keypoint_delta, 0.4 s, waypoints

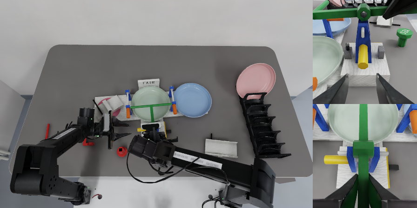R 1 753 217, -6 79 61, 99 -1 10, 12. L -113 800 252, 94 32 9, 9 0 -100, 32. Camera 896, 1 90 43, 100 -1 0

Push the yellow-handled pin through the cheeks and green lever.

R501514491510480524486480521 L510503501499499494499499503
